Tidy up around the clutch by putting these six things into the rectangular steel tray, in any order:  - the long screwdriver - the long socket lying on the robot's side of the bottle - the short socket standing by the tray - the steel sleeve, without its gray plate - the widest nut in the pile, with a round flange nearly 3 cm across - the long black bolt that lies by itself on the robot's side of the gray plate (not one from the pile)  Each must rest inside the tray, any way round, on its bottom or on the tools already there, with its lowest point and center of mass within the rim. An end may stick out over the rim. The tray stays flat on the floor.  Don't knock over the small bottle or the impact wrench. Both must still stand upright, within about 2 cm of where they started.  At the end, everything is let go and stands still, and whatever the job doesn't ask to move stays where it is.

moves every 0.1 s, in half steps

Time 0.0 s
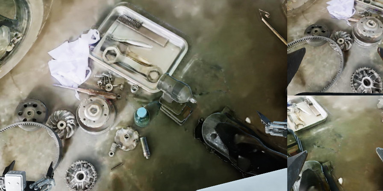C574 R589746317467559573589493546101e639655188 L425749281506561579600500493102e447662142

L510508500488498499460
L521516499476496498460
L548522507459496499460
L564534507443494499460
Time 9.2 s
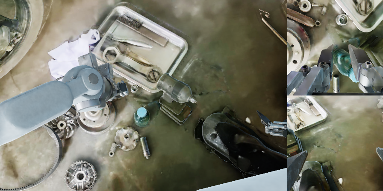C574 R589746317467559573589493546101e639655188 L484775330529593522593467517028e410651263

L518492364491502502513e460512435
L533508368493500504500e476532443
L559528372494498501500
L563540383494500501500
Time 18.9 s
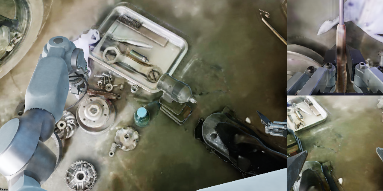C574 R589746317467559573589493546101e639655188 L449805342509600500526498597014e443679269

L497498503500500500487
L497498503500500500487
L500498502500500500487
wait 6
L502484500
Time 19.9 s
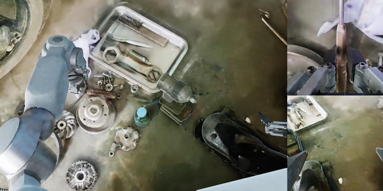C574 R589746317467559573589493546101e639655188 L449804342509600499525498597014e442678269

L502468500
L518440512507506497490
L532420520511510498490
L569430545517520496490
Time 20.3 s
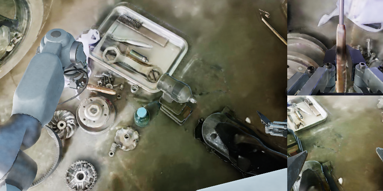C574 R589746317467559573589493546101e639655188 L452792345509600503530494595014e435678264

L600450565524528493490
L608478567528530494490
L604494566528532494490e541516510
L594524555524528495490e557518518
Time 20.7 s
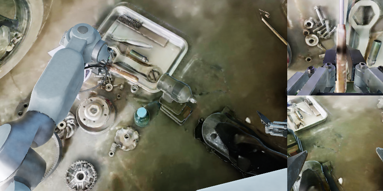C574 R589746317467559573589493546101e639655188 L474788361515597521549474583014e440679266

L583544548520520494490
L540558524508512500490
L510556511
L490542506
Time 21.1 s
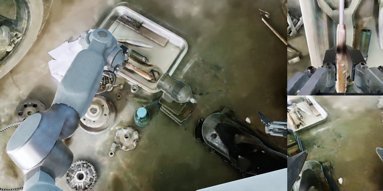C574 R589746317467559573589493546101e639655188 L484798367519595526555468577014e452680271

L490532500
L492518500500500500515
L496508499500500500515
L496502499500500502512
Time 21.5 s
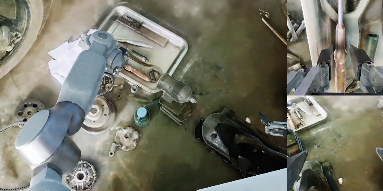C574 R589746317467559573589493546101e639655188 L483801367519595526554468578026e455680273

hold
hold
hold
hold
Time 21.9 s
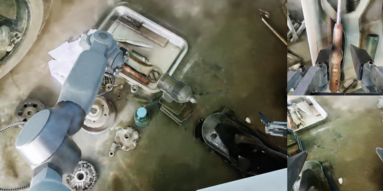C574 R589746317467559573589493546101e639655188 L483801367518595526555468578027e454680273

L497486497
L495470495
L488448481497502503500
L484432465494504507500
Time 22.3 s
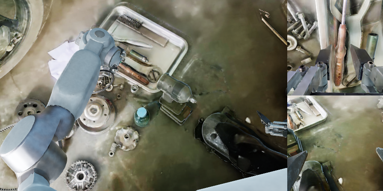C574 R589746317467559573589493546101e639655188 L479794363515596523556473578027e447680270

L471450442487508520508
L460478419479510530508
L466514426479508526505
L468538445485506521500
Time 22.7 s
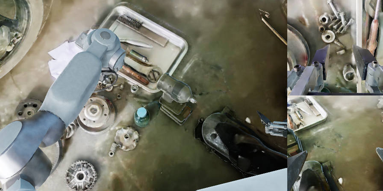C574 R589746317467559573589493546101e639655188 L470791350498599510563493577034e442680267

L479548466491502512500
L492546484495500505500
L491526494
L493510494
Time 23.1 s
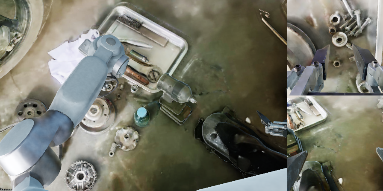C574 R589746317467559573589493546101e639655188 L469797347494600507564498577034e446681268

L497502497
hold
hold
L498510500
L498520501
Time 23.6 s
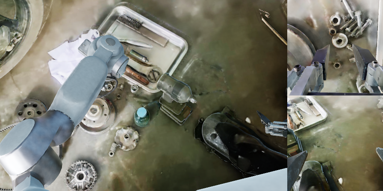C574 R589746317467559573589493546101e639655188 L468799347494600507564498577034e446681268

L498516500
L496514499
L498516500
L498516500
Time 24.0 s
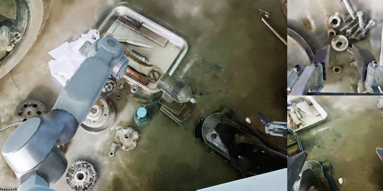C574 R589746317467559573589493546101e639655188 L468802347494600507564498577034e449681269

L496516499
L496516499
L498514500
L498510500
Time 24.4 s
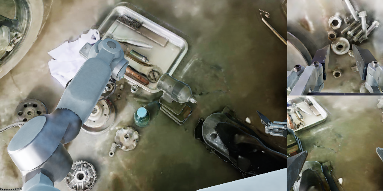C574 R589746317467559573589493546101e639655188 L468805347494600507564498577034e451681270

L498504500500500500466
L498502500500500500466
L500502500500500500473
L498502500500500500473
L500500500500500500473
L499500498
L499502498
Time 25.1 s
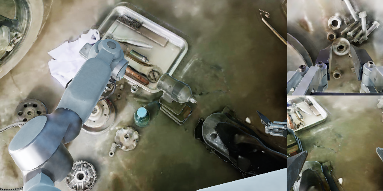C574 R589746317467559573589493546101e639655188 L468805347494600507564498577027e451681270

hold
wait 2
L500482500
L500462502500502500490
L511432521507518497490
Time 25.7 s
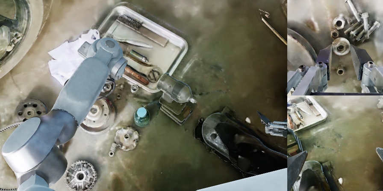C574 R589746317467559573589493546101e639655188 L467800347494600507566499575027e447680269

L520410538513532499490
L528428554521550499490
L536456564523562497490
L529482558520564501490
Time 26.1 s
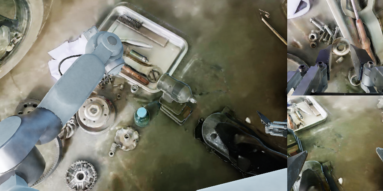C574 R589746317467559573589493546101e639655188 L473789360501597522589489544027e439676269

L525492561522564501490
L521508558522564501490
L515520559522562501490
L509536547514544501490
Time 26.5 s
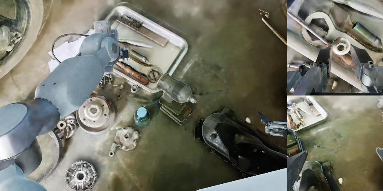C574 R589746317467559573589493546101e639655188 L480790373515592535599485498027e440672274

L502548535507528504490
L493542521505512503490
L483530510
L487518501500498502514
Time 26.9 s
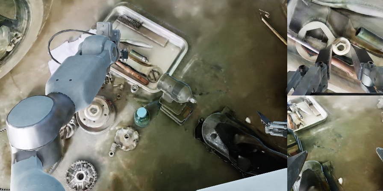C574 R589746317467559573589493546101e639655188 L480798377517592536598486488028e449672278

L500508500500498502508
L501502502500500500506
hold
hold
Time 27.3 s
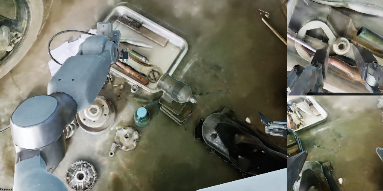C574 R589746317467559573589493546101e639655188 L480798377517592536598486489035e450672278

hold
L501482494
L501464486
L514444460498516500500
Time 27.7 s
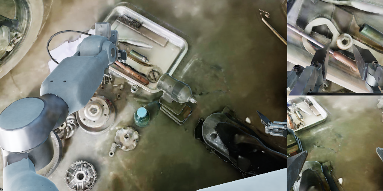C574 R589746317467559573589493546101e639655188 L479794374516592535598488488035e443671276

L532432436496530501500
L546450408493544503506
L559470391491556502506
L549496390491552504500e464456506
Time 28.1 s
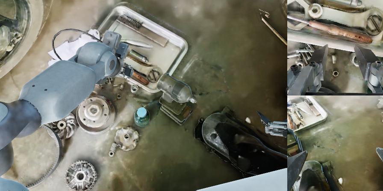C574 R589746317467559573589493546101e639655188 L487787356523594524590489458040e429664273

L537508406493544504500e482460516
L522522443495528503500
L510530476498512501500
L503518497
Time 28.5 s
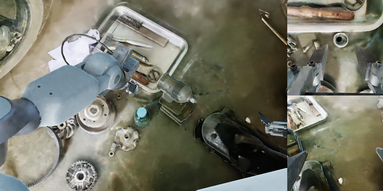C574 R589746317467559573589493546101e639655188 L492791346525595517582489443040e428660275

L500508498e506494508
Le503490507
hold
hold
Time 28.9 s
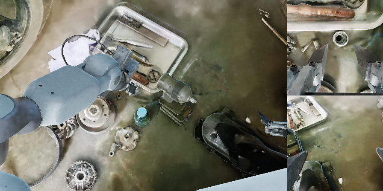C574 R589746317467559573589493546101e639655188 L491791345525595517581489443040e429660276

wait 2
L505512505
L508524508
L505534503
L501536502
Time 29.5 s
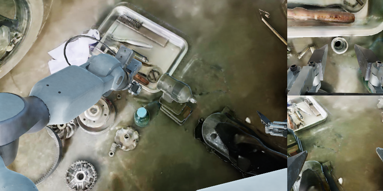C574 R589746317467559573589493546101e639655188 L494796347525595517581488443040e433662277

L501530502e526504512
L500524502e522500513
L495516503
L495510503
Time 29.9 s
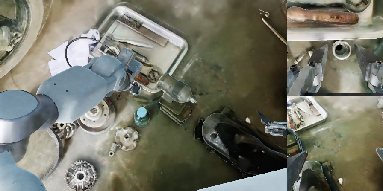C574 R589746317467559573589493546101e639655188 L494800348525595517582489443040e437663279

L499506498500500500460
L499504496500500500460
L499502498500500500472
L499502498500500500473e501492506
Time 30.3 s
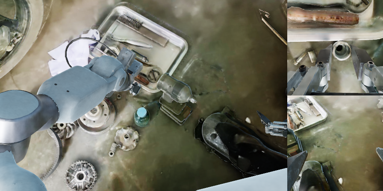C574 R589746317467559573589493546101e639655188 L494800348525595517582489444027e438663279

L499502496500500500473e501492506
L497502495500502502473
L499502498
L499502498
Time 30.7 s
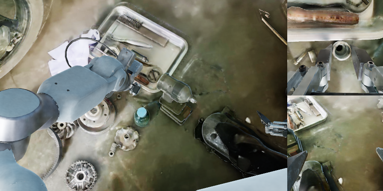C574 R589746317467559573589493546101e639655188 L494800348525595517581489443027e438662280

hold
hold
hold
L499484498
L499468498
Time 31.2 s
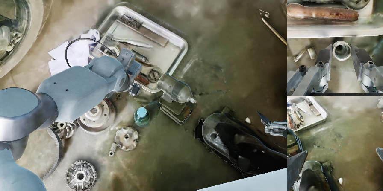C574 R589746317467559573589493546101e639655188 L493799347524596516582489443027e437661280

L500430516
L505402532502498499490
L502412577508492500490
L500436605510490500490
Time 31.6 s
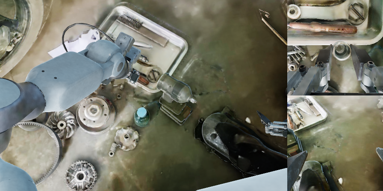C574 R589746317467559573589493546101e639655188 L493784355523595519583491445027e434654282

L495490610510488502490
L489530606508488502490
L491554564504492501490e589540517
L485556536503494503490
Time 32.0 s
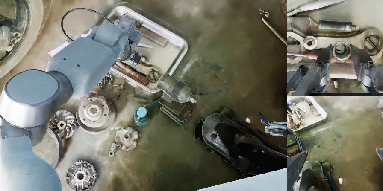C574 R589746317467559573589493546101e639655188 L493790371522595523586493450027e448659286

L488542518
L495528511
L495510513
L496502509
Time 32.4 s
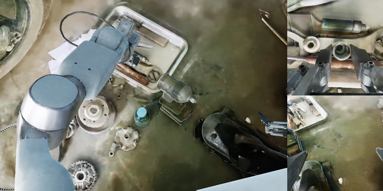C574 R589746317467559573589493546101e639655188 L492796372520595524587494451027e455663286

L500498508502500500514
L503500507502500500508
L505498505502500499507
L503498505
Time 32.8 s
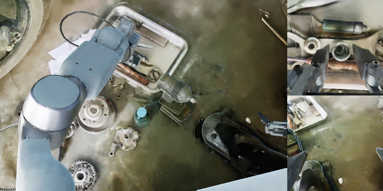C574 R589746317467559573589493546101e639655188 L492796372520595524587494451035e456664286

L501496504
L501496504
L501496504
L501496504
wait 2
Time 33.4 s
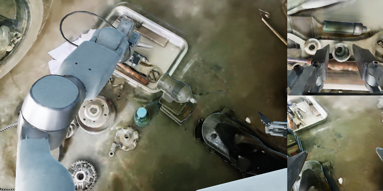C574 R589746317467559573589493546101e639655188 L492796373521595525587494451035e454663286

L496482493
L493466486
L485448458
L484440426500500500500
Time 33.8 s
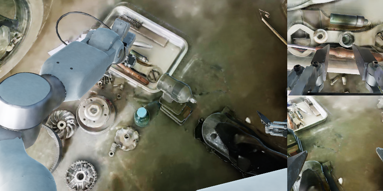C574 R589746317467559573589493546101e639655188 L486788368518595526588496453035e441657284

L479448396
L487458380499502498500
L487472372500500498500
L494480369502500499500
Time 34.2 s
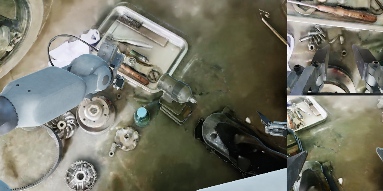C574 R589746317467559573589493546101e639655188 L478780346516594529589498455035e418651273

L510494363500500498500
L517506358499498498500
L529518359499498498500
L535526362500500500500
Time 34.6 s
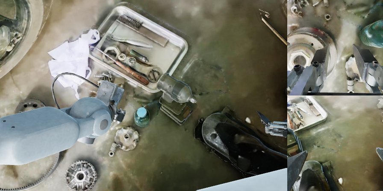C574 R589746317467559573589493546101e639655188 L480782321515594531590500457035e409652261

L538528375500500500500
L533530388e493546453
L522532431e500542465
L515536464498498500500
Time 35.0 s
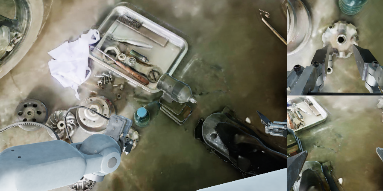C574 R589746317467559573589493546101e639655188 L485788303515594531590499457035e408659254

L505520497
L502508499
hold
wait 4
L503514503
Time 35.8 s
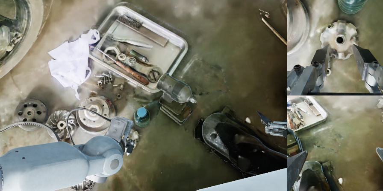C574 R589746317467559573589493546101e639655188 L486790303515594531591500458035e409661255

L506526508
L504532509
L502532511
L500528508
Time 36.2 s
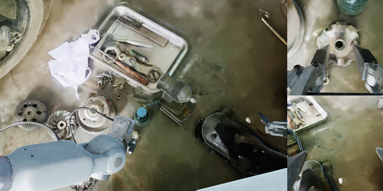C574 R589746317467559573589493546101e639655188 L487796304515594531591500458035e412664256

L501522506
L501514504
L501510504
L500504502500500498465
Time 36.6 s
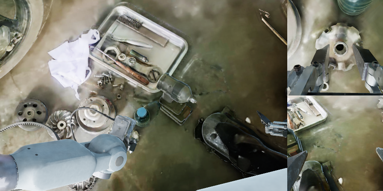C574 R589746317467559573589493546101e639655188 L487798305515594531591500458035e414666257

L500500500500500498465e496504491
L497500497500500500477
L499500498500500500481
L499500498500500500481
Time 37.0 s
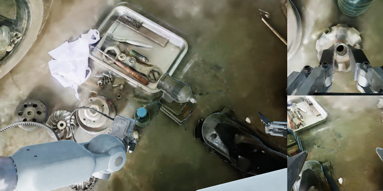C574 R589746317467559573589493546101e639655188 L487798306515594531591500458020e413666256

L499500498498500500481
L500484498
L500468500
L499436520
L498412534
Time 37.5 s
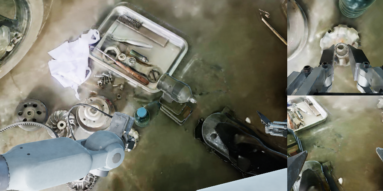C574 R589746317467559573589493546101e639655188 L486790307515594530591499458020e411662256

L497412575
L495426600e494472517
L491450623e512484529
L494472630
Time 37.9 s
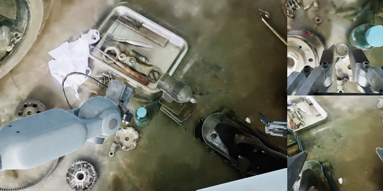C574 R589746317467559573589493546101e639655188 L486778326516594530590498457020e411657261

L506492633
L516504631
L535520621
L542532617
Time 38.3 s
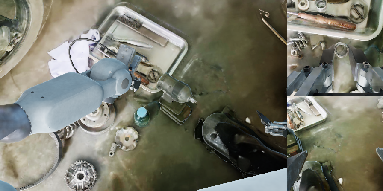C574 R589746317467559573589493546101e639655188 L493780351517594530590498457020e425658274

L542546602
L536556593e615522552
L514558563e595520535
L499552541
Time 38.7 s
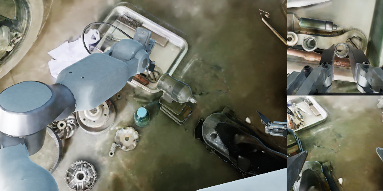C574 R589746317467559573589493546101e639655188 L502790366517594530590498457020e445663283

L487544520
L494530509
L494516507
L495508503
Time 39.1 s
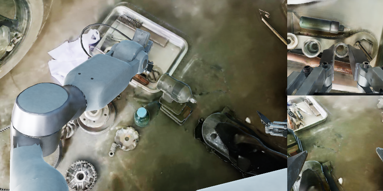C574 R589746317467559573589493546101e639655188 L501795368515594531591499458020e451666283

L500502502502500500514
L501502502502500500512
L502502500500500500510
hold
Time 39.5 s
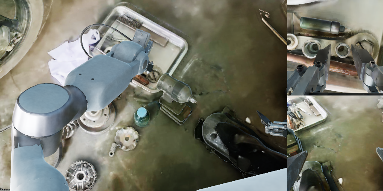C574 R589746317467559573589493546101e639655188 L501796368515594531591499458030e451666283

hold
hold
L497478493
L495456488
L490428483
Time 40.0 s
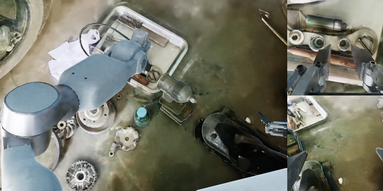C574 R589746317467559573589493546101e639655188 L498790366514594531591500459030e445663282

L489412477
L474412471
L462416468
L461436472500502498540
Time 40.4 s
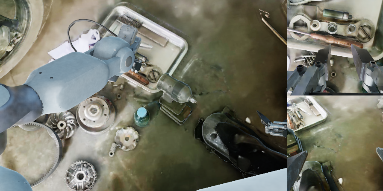C574 R589746317467559573589493546101e639655188 L490774361514594531591500458036e428654279

L474448481500502498540e455444498
L477456482500502498540e467440502
L466458486502502500540
L480478489500500500529
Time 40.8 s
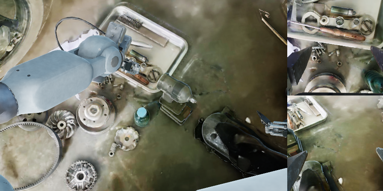C574 R589746317467559573589493546101e639655188 L484766357515594531591500458092e421645278

L497492495500500500515
hold
hold
hold
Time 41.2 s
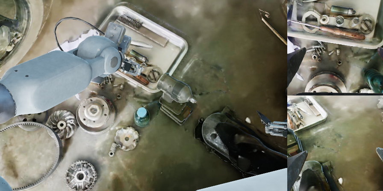C574 R589746317467559573589493546101e639655188 L484765357515594531591500458101e420644277

hold
hold
hold
hold
